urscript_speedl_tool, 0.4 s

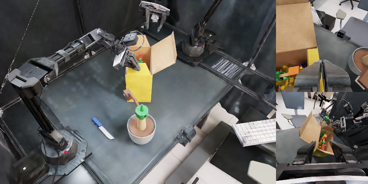R 69 607 883, -5 42 -90, -92 -36 -12, 50. L -2 665 673, 72 68 -14, -19 -1 -98, 0. Camera 918, 0 78 63, 100 0 0

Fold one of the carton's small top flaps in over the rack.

speedl(in_tool([-0.022, -0.072, -0.028, -0.22, 0.44, -0.42]), a=5) # right
rq_move(51) # right
speedl(in_tool([-0.051, -0.070, 0.036, 0.00, 0.00, 0.00]), a=5) # left
rq_move(255) # left
